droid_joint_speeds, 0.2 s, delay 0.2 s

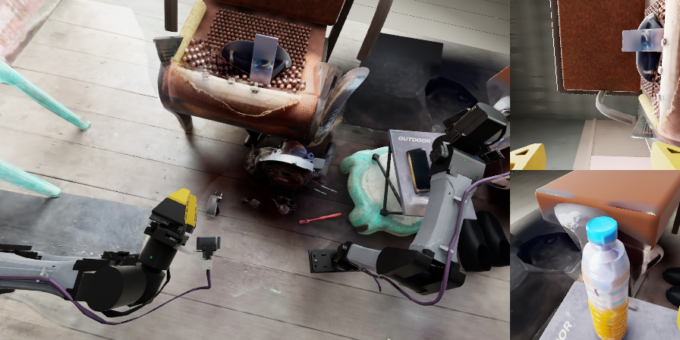R joints -28 81 89 -30 39 18, 308 -649 549, 35 -89 -29, -94 -34 -6, 93. L joints -96 61 63 8 -71 101, 130 96 597, 91 -42 6, 6 -1 -100, 56. Camera 14 -3 1057, 36 -7 -93, -3 -100 7

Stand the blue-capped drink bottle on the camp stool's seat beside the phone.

[0.01, 0.01, 0.01, 0.00, 0.01, 0.00, 0.00, 0.00, 0.00, 0.00, 0.00, 0.00, 0.00, 0.40]
